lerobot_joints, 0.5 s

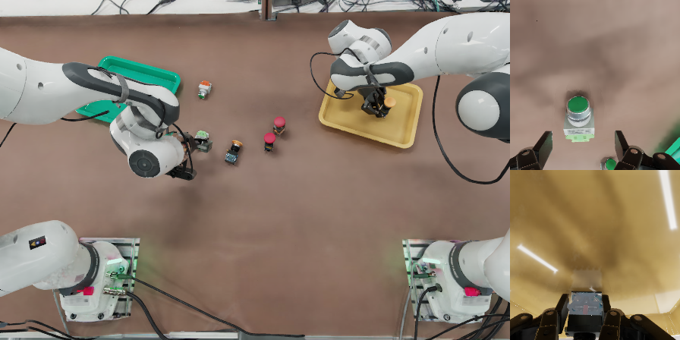R joints 19 47 5 -89 -28 97 -22, 525 -408 22, -35 -60 -72, 87 -50 -1, 37. L joints 23 23 -54 -146 125 150 52, 412 245 49, 56 -13 -82, 26 96 2, 68. Camera -12 32 936, 33 2 -95, 0 -100 -2
{"right_j1.pos": 19.3, "right_j2.pos": 47.1, "right_j3.pos": 5.1, "right_j4.pos": -88.7, "right_j5.pos": -27.9, "right_j6.pos": 96.8, "right_j7.pos": -21.5, "right_grip.pos": 43, "left_j1.pos": 23.4, "left_j2.pos": 23.2, "left_j3.pos": -53.9, "left_j4.pos": -145.7, "left_j5.pos": 125.1, "left_j6.pos": 149.7, "left_j7.pos": 51.9, "left_grip.pos": 80}

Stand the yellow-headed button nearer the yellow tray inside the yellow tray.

{"right_j1.pos": 19.2, "right_j2.pos": 48.5, "right_j3.pos": 5.2, "right_j4.pos": -87.1, "right_j5.pos": -27.6, "right_j6.pos": 97.2, "right_j7.pos": -21.2, "right_grip.pos": 0, "left_j1.pos": 21.3, "left_j2.pos": 29.6, "left_j3.pos": -51.3, "left_j4.pos": -142.5, "left_j5.pos": 127.8, "left_j6.pos": 147.4, "left_j7.pos": 52.3, "left_grip.pos": 80}
